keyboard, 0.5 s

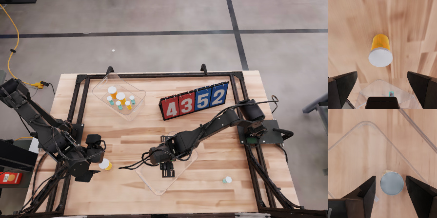R -20 872 174, -35 94 -1, -5 0 100, 38. L -286 821 159, 37 93 -3, 10 -1 100, 80. Camera 931, -1 90 45, 100 1 0

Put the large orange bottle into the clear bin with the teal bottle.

R> d23 r69 s6 q1 l1 z20 L> f39
